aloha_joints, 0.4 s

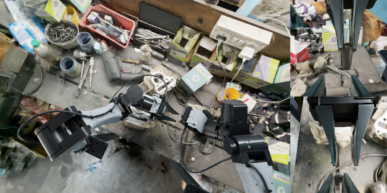R joints 29 93 85 -61 -38 -53, 262 -45 221, -5 68 -74, 100 1 -6, 11. L joints -30 99 38 56 59 1, 270 -8 184, 3 -100 -4, -100 -3 6, 27. Camera 184 74 844, 17 8 -98, 42 -91 0
[-0.517, 1.730, 0.659, 0.984, 1.028, 0.015, 0.28, 0.511, 1.616, 1.485, -1.067, -0.663, -0.918, 0.11]

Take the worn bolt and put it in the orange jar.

[-0.355, 1.473, 0.659, 0.352, 1.142, 0.377, 0.35, 0.391, 1.666, 1.721, -1.305, -0.577, -1.021, 0.00]
